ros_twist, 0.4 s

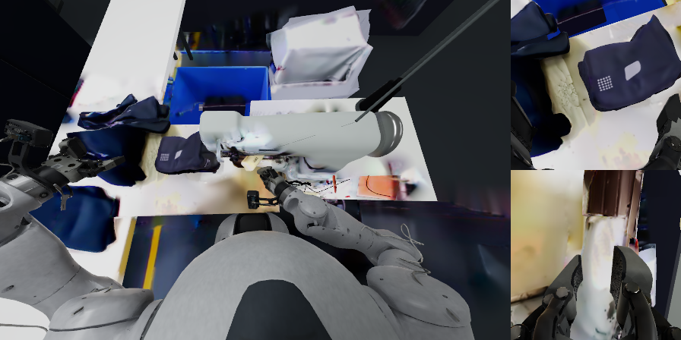R 314 -26 181, 64 50 -58, 64 6 77, 28. L 360 457 326, 78 -29 -56, -35 -94 1, 121. Camera 190 22 746, 23 -4 -97, -3 -100 3

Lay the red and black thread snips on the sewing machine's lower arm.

right_twist: {linear: {x: 0.002, y: -0.001, z: -0.001}, angular: {x: 0.00, y: 0.00, z: 0.00}}
right_gripper: {position: 0.028}
left_twist: {linear: {x: 0.000, y: 0.000, z: 0.000}, angular: {x: 0.00, y: 0.00, z: 0.00}}
left_gripper: {position: 0.121}
